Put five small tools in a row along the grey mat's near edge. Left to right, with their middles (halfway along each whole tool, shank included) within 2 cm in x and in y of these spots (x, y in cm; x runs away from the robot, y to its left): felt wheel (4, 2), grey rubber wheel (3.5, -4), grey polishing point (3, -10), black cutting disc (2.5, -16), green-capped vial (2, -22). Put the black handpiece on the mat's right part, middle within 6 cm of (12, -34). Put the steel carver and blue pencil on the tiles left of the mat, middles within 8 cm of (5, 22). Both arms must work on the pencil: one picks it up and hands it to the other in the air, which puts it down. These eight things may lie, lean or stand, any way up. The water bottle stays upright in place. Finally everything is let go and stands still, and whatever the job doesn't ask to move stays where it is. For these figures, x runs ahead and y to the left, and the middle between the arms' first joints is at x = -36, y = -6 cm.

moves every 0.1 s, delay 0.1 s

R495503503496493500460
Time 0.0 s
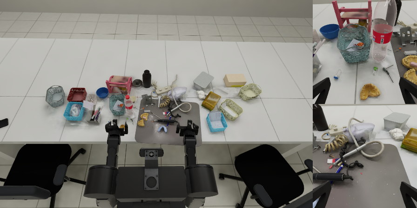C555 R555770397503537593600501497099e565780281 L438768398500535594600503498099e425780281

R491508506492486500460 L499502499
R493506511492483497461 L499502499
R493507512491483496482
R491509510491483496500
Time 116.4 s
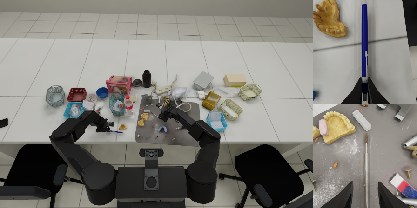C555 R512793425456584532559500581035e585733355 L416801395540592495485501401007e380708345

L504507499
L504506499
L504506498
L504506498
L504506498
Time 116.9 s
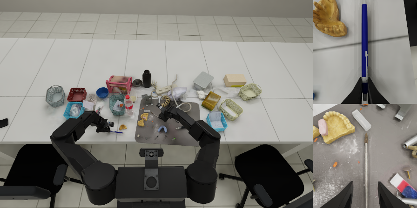C555 R512793425456584532559500581035e585733355 L417801395540592495485501401007e380709346

L503504500
L501502501
hold
hold
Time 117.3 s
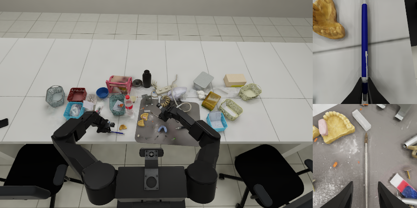C555 R512793425456584532559500581035e585733355 L417803395540592494485500401007e381709346

hold
R498510503 L500500500500499500522
R495520505 L500500500500499500522
R494526503 L500500500500499500518
R500500500500500500500 L500500500500500500500
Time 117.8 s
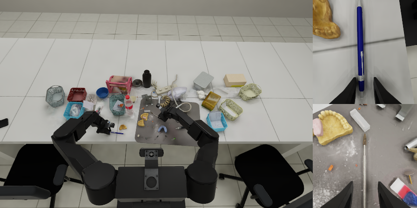C555 R510797427456583533559499581035e582733356 L417802393539592491484497401025e381709346

R500500500
R498498500
R499501500
hold
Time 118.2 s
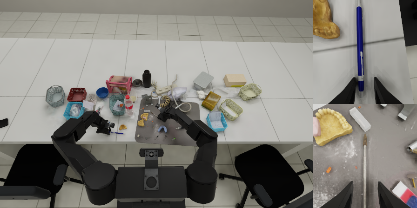C555 R510798427456584533558499581035e581734357 L417802393539592491484497401026e381709346

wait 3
R498504499 L498491500
R498509499 L497481500501499499500
R499512498 L489468499
R500513496498500500500 L482458497504499499500
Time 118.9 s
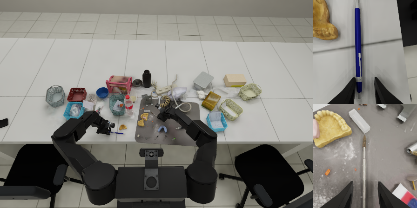C555 R509798428455583534559499581035e580734357 L418802392539592489484495401027e380709346

R501510496 L478463503506498499500
R500508497 L476465499504498499500
R499507496 L477466494
R499507495 L475462496504499499500
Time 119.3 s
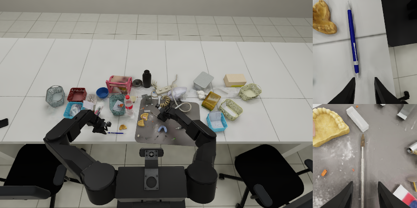C555 R510800428455583533559499581035e579734357 L413793389539592490484496401027e375703341

R500506495 L471465497504498499500
R500507495 L474471494503498500500
R500507495 L478474496503499500500
R500506495 L480475497503499499500
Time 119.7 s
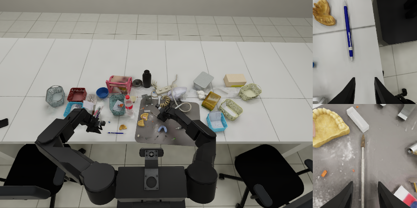C555 R509800428455583533559499581035e579734357 L405784387539591491485497401027e371698336

R500506496 L486481500503498500500
R500505496 L487483498503499500500
R500503498 L488483497e493484489
L485483497503499500500e492482489
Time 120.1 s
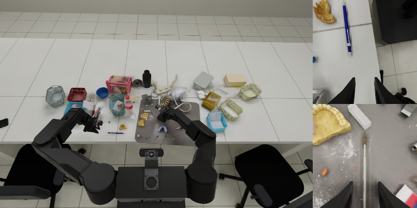C555 R510801427455583533559500581035e579734357 L403781386540591491484498401027e369696333

L484484496
L486487494
L487487495
L486486495
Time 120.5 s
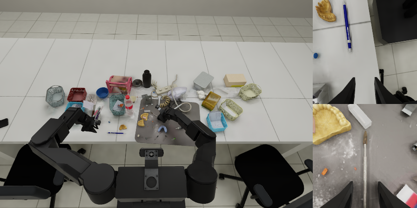C555 R510802427455583533559500581035e579735357 L400778386540591492484499401027e368693332

L487488496
L490490497
L492491497
L492491497
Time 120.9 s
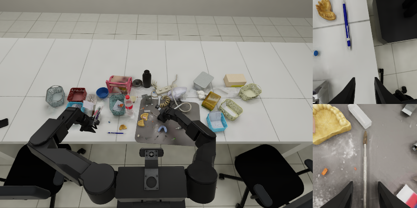C555 R510802427455583533559500581035e579735357 L399777385540591492484499401027e367692331

L492491497
L492491498
L493493499
L498497499
hold
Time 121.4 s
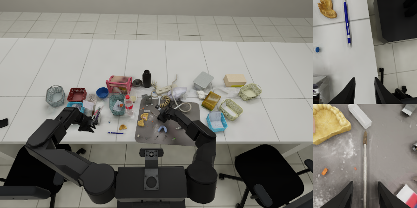C555 R510802427455583533559500581035e579735357 L397775385540591494485500401027e366691330

hold
hold
hold
hold
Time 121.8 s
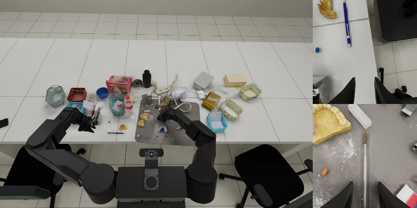C555 R510802427455583533559500581035e579735357 L397775385540591494485500401027e366691329

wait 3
R500500500500500500495
R500500500500500500495
R500500500500501500494
R501500500500501500494
R500500499500500500495
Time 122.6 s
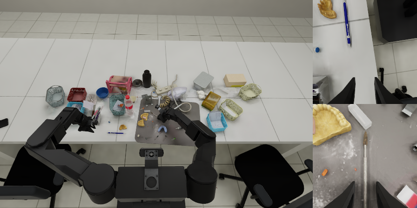C555 R509801427455583533559500581028e579735357 L397775385540591494485500401027e366691329

R501500499500500500494
R501500499500500500494
R501500499500500500494
R500499500500500500494
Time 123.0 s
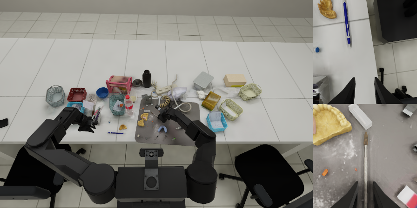C555 R509802427455583533559500581019e579735357 L397775385540591494485500401027e366691329

R501500500500500500494
R501500500500500500494
R501500500500500500495
R500499500500500500495
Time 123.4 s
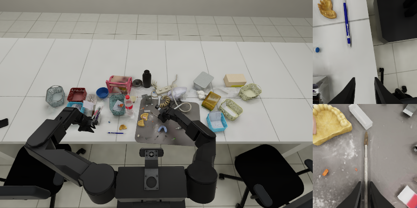C555 R509802427455583533558500581011e579735357 L397775385540591494485500401027e366691329

R500500500500500500495
R500500500500500500495
hold
hold
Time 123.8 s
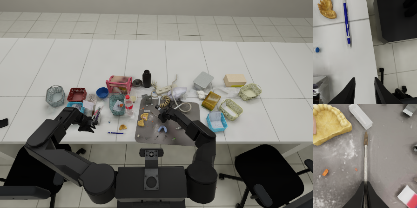C555 R509802427455583533559500581004e579735357 L397775385540591494485500401027e366691329

hold
R503492499500500500507
R507485497
R509474498
R509466501
R502471504
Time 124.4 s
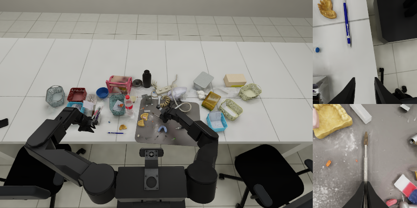C555 R513798425457585531559500581004e583734356 L397775385540591494485500401027e366691329

R497481505502499502500
R497487506
R497487507
R497487507
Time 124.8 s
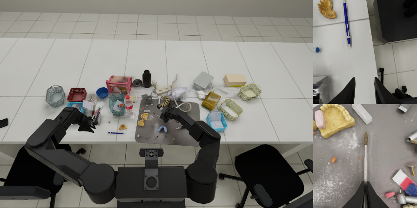C555 R513796424457585530559501581004e585733355 L397775385540591494485500401027e366691329

R498487507
R498489506
R498494503
R499498500
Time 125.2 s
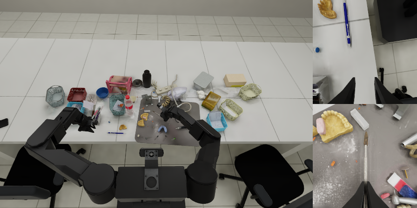C555 R513793426456584532559500581004e585732356 L397775385540591494485500401027e366691329

hold
hold
hold
hold
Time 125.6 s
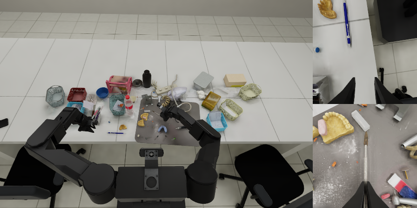C555 R512793426456584532558500581004e585732356 L397775385540591494485500401027e366691329

R488496494500498500500
R476491488500496500500
R464489482501493501500
R457490479500491502500
R460494478500491501500
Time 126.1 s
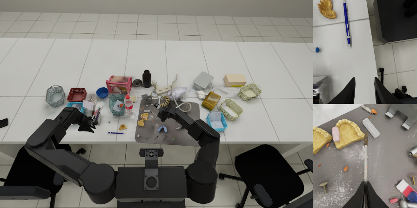C555 R505789422454584530555500584004e583732356 L397775385540591494485500401027e366691329

R463497478500492500500
R464499478500492499500
R462500478500491500500
R461501477500491500500e479511502
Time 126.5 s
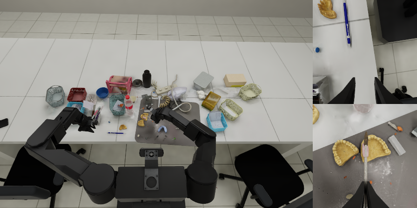C555 R492787415451583525547501588004e578734358 L397775385540591494485500401027e366691329

R463503478500492499500e478512501
R462502478499493501500
R463506476499492500500
R464508475499492500500
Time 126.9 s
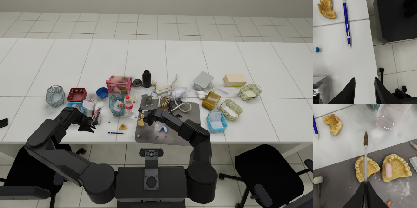C555 R477784409448583521537499593004e569736360 L397775385540591494485500401027e366691329

R464509475499492499500
R464510475499492499500
R464512475499492499500
R467514478499493499500
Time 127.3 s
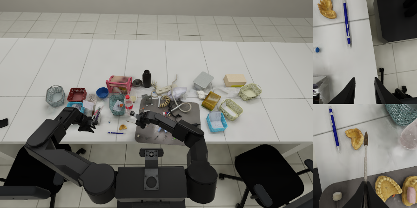C555 R465784402446583517528499596004e562737362 L397775385540591494485500401027e366691329

R469517479498494498500
R470519479498494498500
R469519478498493498500e470511496
R469521477498494498500e468511495
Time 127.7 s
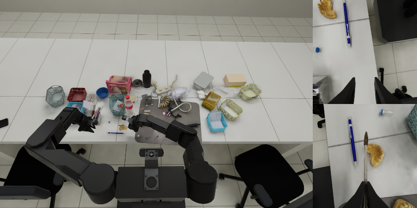C555 R452786395445583511518498598004e552738362 L397775385540591494485500401027e366691329

R470523479498495499500
R475521484499495498500
R487519490498498497500
R492521492499499497500
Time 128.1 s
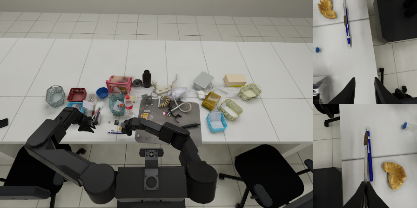C555 R440790388444583506510500600004e541739362 L397775385540591494485500401027e366691329

R494524492
R493525490498499498500
R493522489498498499500
R496520492
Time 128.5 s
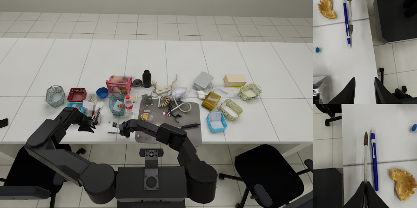C555 R437793387444583505508499600004e538740361 L397775385540591494485500401027e366691329

R499519494
R499519493
R499519493
R500519494
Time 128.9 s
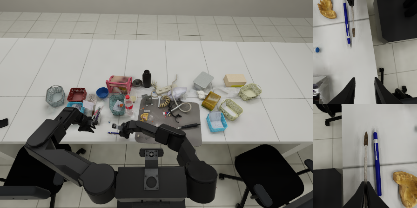C555 R436797386444583505508499600004e536740360 L397775385540591494485500401027e366691329

R500518494
R500515494e494500499
R500513494e495500500
R501510495
